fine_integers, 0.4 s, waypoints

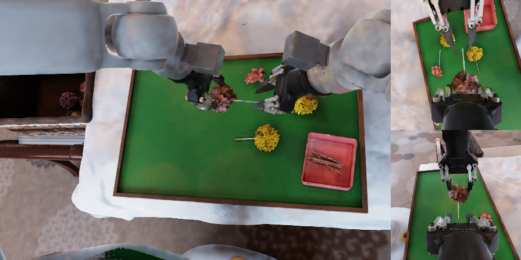R 432 -54 243, 0 64 -77, 100 -1 0, 33. L 438 34 218, 9 -14 -99, -99 6 -10, 49. Camera 177 -186 914, 23 34 -91, 23 -93 -28
43234,-5359,24261,-18254,-18164,-6609,3335,43849,3385,21795,21159,-22723,2521,4905

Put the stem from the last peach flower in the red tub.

43240,-3422,22188,-18217,-18175,-6584,0,43839,3309,21801,21178,-22714,2527,1151
